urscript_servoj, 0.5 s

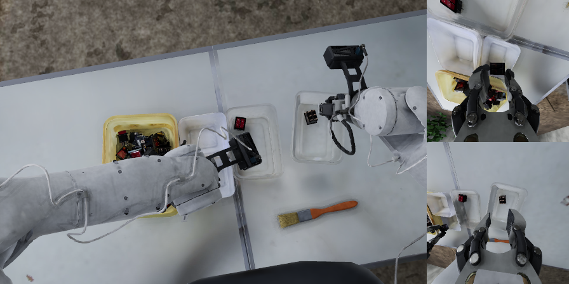R joints -58 -34 55 -101 -20 31 62, 446 -292 136, 36 16 -92, -5 -98 -19, 35. L joints 2 -79 27 -91 13 10 -51, 349 -13 93, 13 -14 -98, -97 -24 -10, 29. Camera 204 2 1078, 22 -4 -97, -18 -98 0
servoj([-1.0192, -0.5996, 0.9518, -1.7547, -0.3520, 0.5426, 1.0865]) # right
rq_move(181) # right
servoj([0.0329, -1.3730, 0.4705, -1.5928, 0.2296, 0.1769, -0.8886]) # left
rq_move(193) # left

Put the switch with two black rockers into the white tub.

rq_move(180) # right
servoj([0.0770, -1.3946, 0.4886, -1.5318, 0.2557, 0.1629, -0.8562]) # left
rq_move(223) # left
